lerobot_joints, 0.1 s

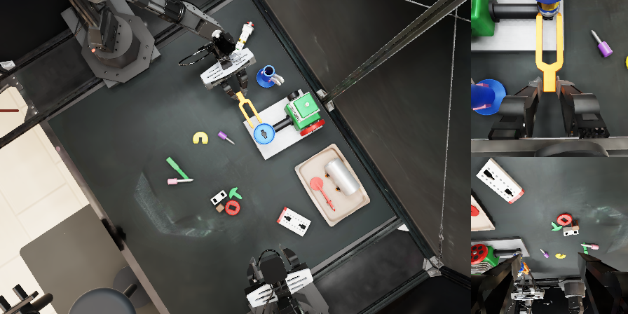R joints -4 -52 52 -7 55 7, 43 -245 196, 10 56 -82, -99 16 -1, 67. L joints 48 3 40 -48 36 -89, 217 144 63, -3 -56 -83, -100 5 0, 16. Camera 92 -31 1059, 2 3 -100, 84 -55 0
{"right_j1.pos": -3.8, "right_j2.pos": -51.6, "right_j3.pos": 52.1, "right_j4.pos": -6.5, "right_j5.pos": 55.3, "right_j6.pos": 7.1, "right_grip.pos": 99, "left_j1.pos": 48.4, "left_j2.pos": 2.7, "left_j3.pos": 40.0, "left_j4.pos": -47.6, "left_j5.pos": 36.0, "left_j6.pos": -89.2, "left_grip.pos": 23}

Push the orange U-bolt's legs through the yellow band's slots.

{"right_j1.pos": -3.8, "right_j2.pos": -51.6, "right_j3.pos": 52.1, "right_j4.pos": -6.5, "right_j5.pos": 55.3, "right_j6.pos": 7.1, "right_grip.pos": 100, "left_j1.pos": 47.3, "left_j2.pos": 4.0, "left_j3.pos": 38.8, "left_j4.pos": -47.2, "left_j5.pos": 35.5, "left_j6.pos": -90.9, "left_grip.pos": 0}
